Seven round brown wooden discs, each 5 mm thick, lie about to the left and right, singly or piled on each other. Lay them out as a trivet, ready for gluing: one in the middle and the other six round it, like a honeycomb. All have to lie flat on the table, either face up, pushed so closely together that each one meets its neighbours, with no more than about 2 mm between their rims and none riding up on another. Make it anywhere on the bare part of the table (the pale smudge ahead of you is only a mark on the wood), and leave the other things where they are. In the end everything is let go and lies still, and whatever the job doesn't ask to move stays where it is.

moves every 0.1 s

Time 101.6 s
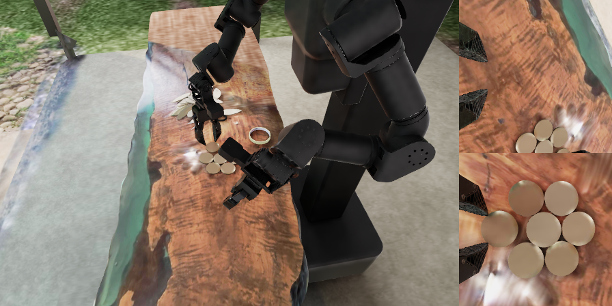C549 R476732460510598482413500450040e508637539 L494706379458587524550500587040e600641379

R503500494
R504501494
R504500494
R504500495
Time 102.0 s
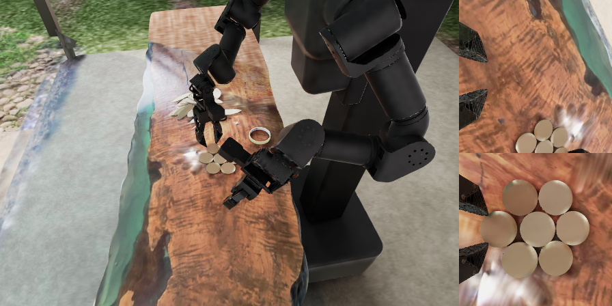C549 R477732458509598482413500450040e508637538 L494706379458587524550500587040e600641379

R503500497
R503500497
R502501498
R502501498
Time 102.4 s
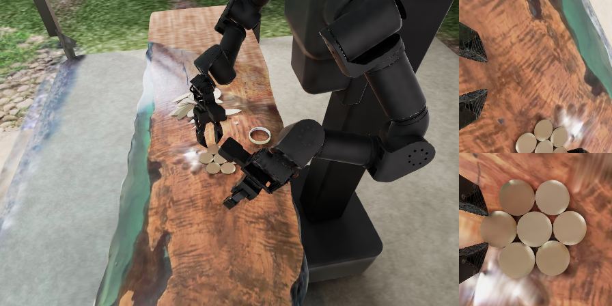C549 R477732457510598482413499450040e508638537 L494706379458587524550500587040e600641379

hold
hold
hold
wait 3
R499500503 L500500500500500500540
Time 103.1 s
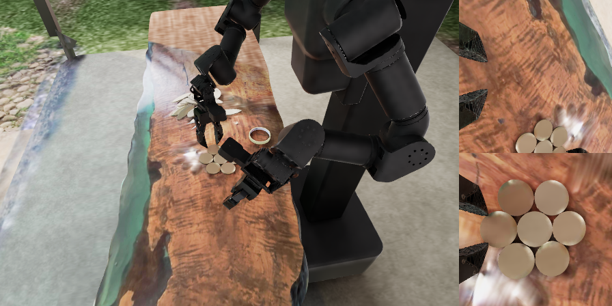C549 R477732457510598482413500450040e508638537 L494706379458587524550500587040e600641379

R497499506 L500500500500500500540
R495495509 L500500500500500500540
R495491509 L500500500500500500529
R495483506499500499540 L500500500500500500517
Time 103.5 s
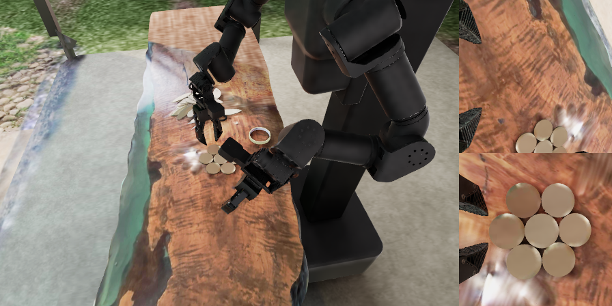C549 R476731460510598483413500451040e508637539 L494706379458587524550500587085e600641379

R496480503498500499540 L500500500500500500509e499498493
R494480502498500500540 Le499498492
R497488502499500500529
R497490501499500500518
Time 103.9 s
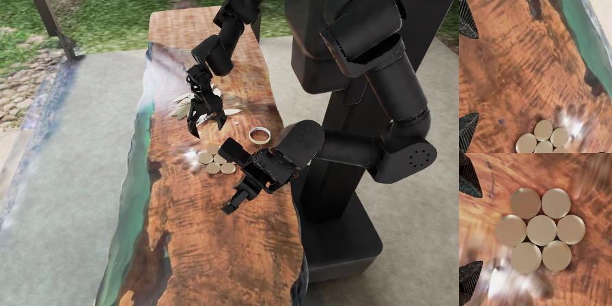C549 R476724461512597481413501450088e508634542 L494706379458587524550500587095e600641377

R498490501499500500510
R497489501
R497490501499501500500
R498491500
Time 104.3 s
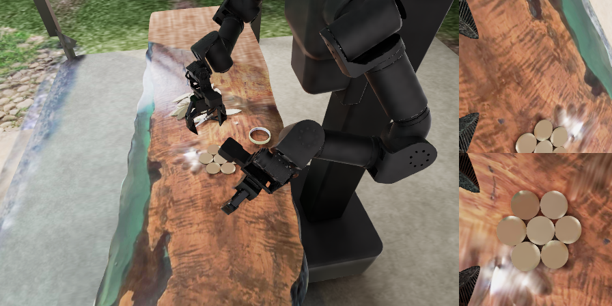C549 R476721461512597480413501451095e507633544 L494706379458587524550500587095e600641377

R498491501499500500500
R499491500
R498494500
R498497500
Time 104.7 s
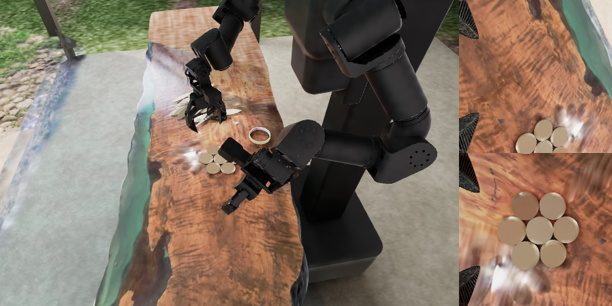C549 R476719461512597480413501451095e507633545 L494706379458587524550500587095e600641377

R498498500
R498498500
R498498500
R498499500
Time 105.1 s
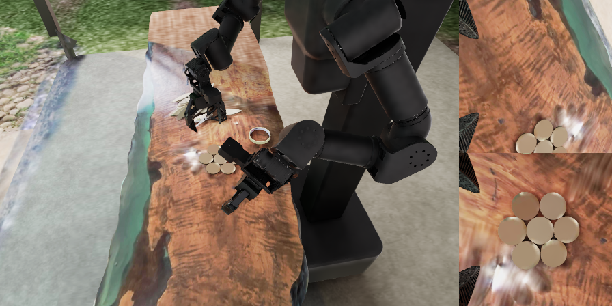C549 R475719461512597480413501451095e507633545 L494706379458587524550500587095e600641377

R498499500
hold
hold
hold
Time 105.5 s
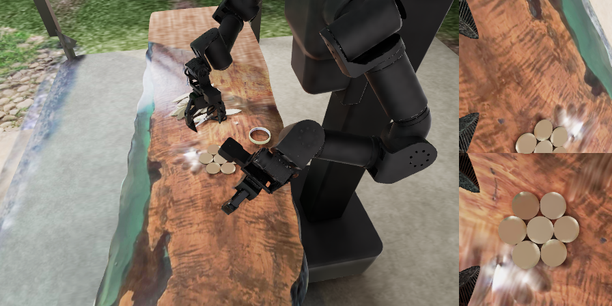C549 R475719461512597479413500451095e507633545 L494706379458587524550500587095e600641377

hold
hold
hold
hold
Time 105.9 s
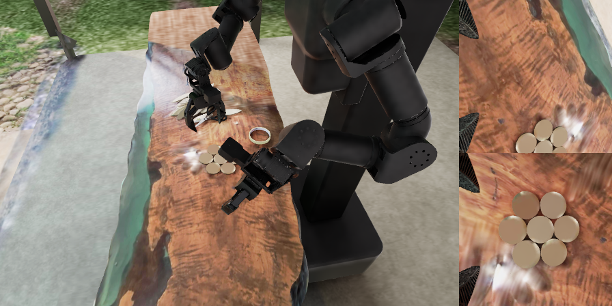C549 R475718461512597479413500451095e507633545 L494706379458587524550500587095e600641377

done
